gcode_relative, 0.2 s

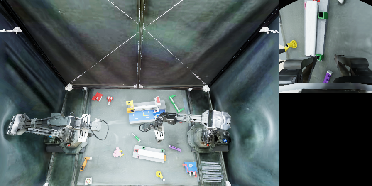R -20 -136 86, -49 5 -87, 87 -5 -49, 36. L 3 282 253, -1 -30 -95, 100 -1 0, 29. Camera -204 28 1219, 43 -3 -90, -1 -100 3

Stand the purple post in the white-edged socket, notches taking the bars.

T1 G91 G1 X-21.2 Y-42.9 Z-13.8 A-9.2 B-7.6 C-3.0 S37.0
T2 G91 G1 X0.0 Y0.0 Z0.0 A0.0 B0.0 C0.0 S28.6
